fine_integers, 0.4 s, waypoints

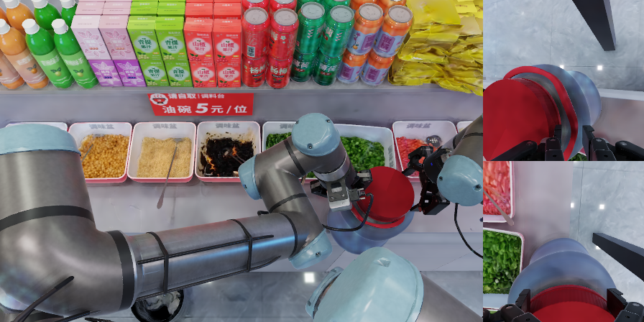R 357 -440 258, -1 18 -98, -100 -3 0, 88. L 350 -287 267, 1 -40 -91, -4 91 -40, 27. Camera 0 -36 1117, 46 0 -89, -1 -100 0
35683,-43951,25789,-21664,20930,1931,8760,34971,-28747,26657,-582,30693,-6491,2676

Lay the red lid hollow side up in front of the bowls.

36195,-43833,25841,-22606,20032,2073,8760,34262,-28804,26963,-1884,30456,-6503,2709
